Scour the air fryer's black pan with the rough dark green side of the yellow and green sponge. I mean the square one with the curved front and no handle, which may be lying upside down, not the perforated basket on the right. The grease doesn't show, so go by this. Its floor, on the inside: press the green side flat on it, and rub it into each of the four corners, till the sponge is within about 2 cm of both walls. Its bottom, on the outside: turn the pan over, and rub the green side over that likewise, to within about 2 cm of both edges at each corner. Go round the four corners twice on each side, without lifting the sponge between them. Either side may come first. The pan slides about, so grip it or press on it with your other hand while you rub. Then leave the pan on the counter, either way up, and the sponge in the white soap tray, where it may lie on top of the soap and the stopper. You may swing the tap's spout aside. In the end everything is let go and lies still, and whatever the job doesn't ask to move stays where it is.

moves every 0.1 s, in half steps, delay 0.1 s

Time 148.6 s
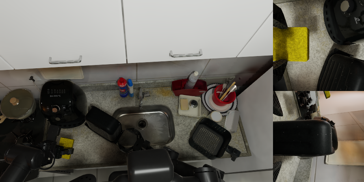C565 R472806321415506552553509585095e597770249 L402783296504597526598501481065e388678214

hold
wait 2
R490500507
R479500513
R481500513
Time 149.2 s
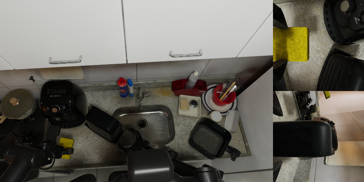C565 R470805322415506552552509585095e596771250 L402783296504597526598501481065e388678214

R483500511
R481504511
R481502511
R483500511
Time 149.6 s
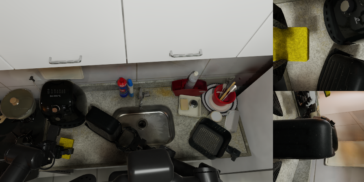C565 R466806324415505552553509585095e592772252 L402783296504597526598501481065e388678214

R483502511
R483502511
R485502509
R488500507
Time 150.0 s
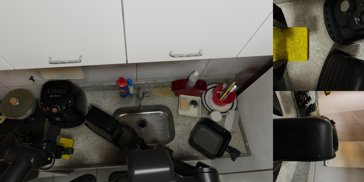C565 R463806326415505552552509585095e589773253 L402783296504597526598501481065e388678214

R490502507
R490502507
R492502505
R492500505
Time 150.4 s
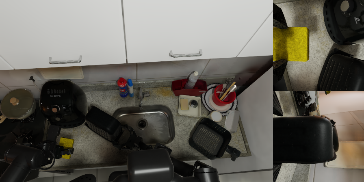C565 R461806327415505552552509585095e587773254 L402783296504597526598501481065e388678214

R492502505
R496502506
R496502504502500500500
R494502504
